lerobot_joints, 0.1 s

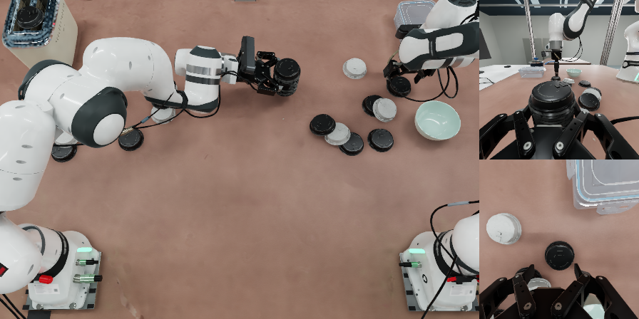R joints 2 24 -1 -124 0 147 2, 563 -512 46, -1 -2 -100, 1 -100 2, 88. L joints -36 57 -6 -79 -108 130 139, 552 -128 102, 1 -97 -22, -100 -1 0, 84. Camera -97 15 1034, 36 1 -93, 0 -100 -1
{"right_j1.pos": 2.4, "right_j2.pos": 24.1, "right_j3.pos": -0.7, "right_j4.pos": -123.9, "right_j5.pos": -0.4, "right_j6.pos": 147.2, "right_j7.pos": 2.0, "right_grip.pos": 100, "left_j1.pos": -36.4, "left_j2.pos": 57.5, "left_j3.pos": -5.6, "left_j4.pos": -79.5, "left_j5.pos": -108.1, "left_j6.pos": 129.9, "left_j7.pos": 139.4, "left_grip.pos": 95}

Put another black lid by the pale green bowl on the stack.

{"right_j1.pos": 0.6, "right_j2.pos": 26.4, "right_j3.pos": 0.1, "right_j4.pos": -121.8, "right_j5.pos": 1.3, "right_j6.pos": 147.5, "right_j7.pos": -0.8, "right_grip.pos": 100, "left_j1.pos": -36.4, "left_j2.pos": 57.5, "left_j3.pos": -5.6, "left_j4.pos": -79.5, "left_j5.pos": -108.1, "left_j6.pos": 129.9, "left_j7.pos": 139.4, "left_grip.pos": 82}
